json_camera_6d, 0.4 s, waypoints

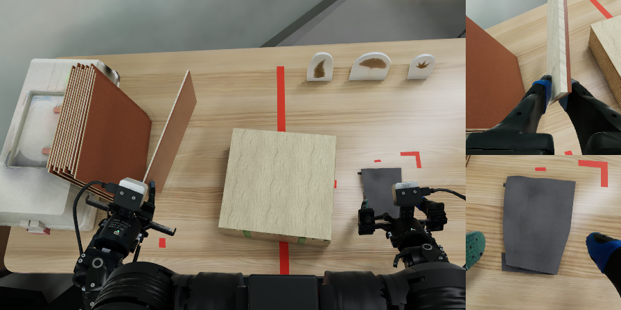R 340 99 881, 4 -44 90, 99 -11 -10, 94. L -160 56 779, 25 -64 73, 94 35 -1, 5. Camera 928, -11 -37 -92
{"right": {"position": [0.340, 0.099, 0.881], "rotation": [-0.138, -0.892, -0.430, 0.989, -0.105, -0.099], "gripper": 0.094}, "left": {"position": [-0.160, 0.056, 0.779], "rotation": [0.247, -0.683, -0.687, 0.937, 0.350, -0.011], "gripper": 0.005}}

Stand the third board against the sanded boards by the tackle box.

{"right": {"position": [0.340, 0.099, 0.880], "rotation": [-0.139, -0.892, -0.430, 0.989, -0.105, -0.100], "gripper": 0.095}, "left": {"position": [-0.190, 0.049, 0.776], "rotation": [0.054, -0.818, -0.573, 0.983, 0.144, -0.113], "gripper": 0.000}}
